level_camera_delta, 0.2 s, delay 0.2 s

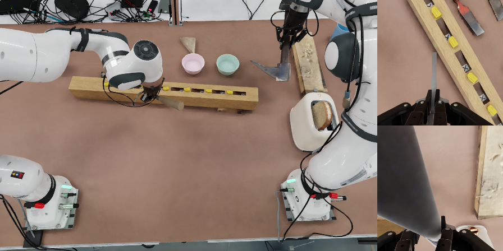R 451 865 813, -3 97 -26, 100 2 -5, 35. L -143 890 562, -7 98 19, 57 -11 81, 10. Camera 1073, 1 90 43, 100 -1 0

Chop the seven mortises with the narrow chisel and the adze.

R527554486494499498465 L534529450517514533490
